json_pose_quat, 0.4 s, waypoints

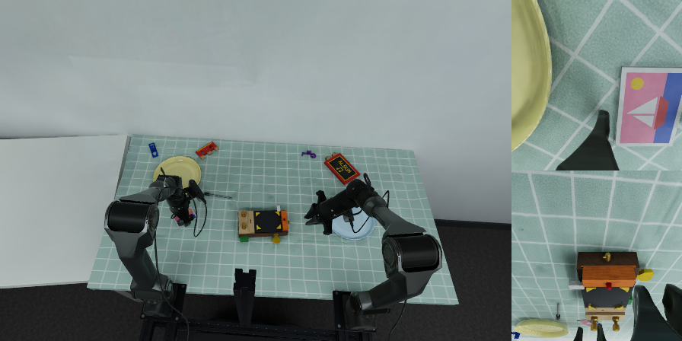R 251 -151 103, -6 49 -87, -99 -11 1, 15. L 273 289 23, -1 0 -100, -82 -57 1, 70. Camera -141 30 1025, 53 1 -85, 6 -100 3
{"right": {"position": [0.251, -0.151, 0.103], "rotation": [0.166, -0.719, 0.646, 0.194], "gripper": 0.015}, "left": {"position": [0.273, 0.289, 0.023], "rotation": [0.002, 0.887, -0.462, -0.007], "gripper": 0.070}}

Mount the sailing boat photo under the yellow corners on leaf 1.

{"right": {"rotation": [0.166, -0.719, 0.647, 0.194], "gripper": 0.016}, "left": {"position": [0.270, 0.287, 0.013], "rotation": [0.002, 0.889, -0.458, -0.005], "gripper": 0.069}}
